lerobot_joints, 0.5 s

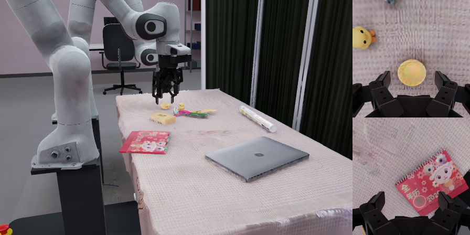R joints 15 -25 -1 -160 -1 135 25, 349 -168 194, 0 0 -100, -83 -56 0, 85. L joints 2 13 3 -150 -1 162 52, 432 291 35, 0 1 -100, -100 1 0, 72. Camera 97 -1265 470, 24 92 -31, 97 -25 0
{"right_j1.pos": 14.6, "right_j2.pos": -25.4, "right_j3.pos": -1.3, "right_j4.pos": -160.2, "right_j5.pos": -0.8, "right_j6.pos": 135.1, "right_j7.pos": 25.0, "right_grip.pos": 100, "left_j1.pos": 1.6, "left_j2.pos": 12.7, "left_j3.pos": 3.3, "left_j4.pos": -149.6, "left_j5.pos": -1.2, "left_j6.pos": 162.4, "left_j7.pos": 51.7, "left_grip.pos": 84}

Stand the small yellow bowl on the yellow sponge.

{"right_j1.pos": 14.6, "right_j2.pos": -25.4, "right_j3.pos": -1.2, "right_j4.pos": -160.2, "right_j5.pos": -0.6, "right_j6.pos": 135.1, "right_j7.pos": 25.0, "right_grip.pos": 100, "left_j1.pos": 1.6, "left_j2.pos": 14.3, "left_j3.pos": 2.9, "left_j4.pos": -149.1, "left_j5.pos": -1.7, "left_j6.pos": 163.5, "left_j7.pos": 51.8, "left_grip.pos": 85}
